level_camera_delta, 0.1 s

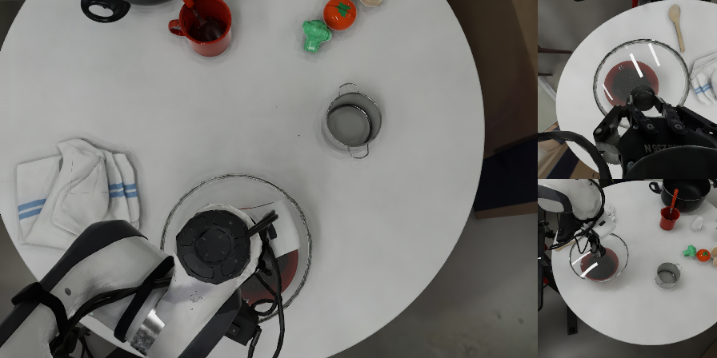R -44 853 -8, 0 100 -3, -91 1 42, 46. Camera 979, 1 99 12, 100 -1 0

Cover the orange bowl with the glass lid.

R514493497503497500460
